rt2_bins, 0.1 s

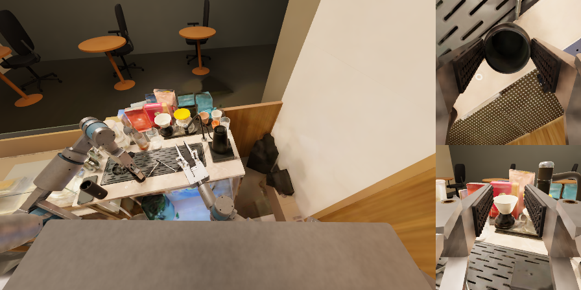R 489 176 230, 87 50 0, 50 -87 0, 34. L 414 426 74, 0 -1 -100, -42 -91 1, 49. Base. Camera 55 1 781, 62 0 -78, 1 -100 0

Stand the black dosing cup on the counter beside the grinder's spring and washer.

0 128 128 128 128 128 128 160 118 131 127 129 128 128 148 128 128 128
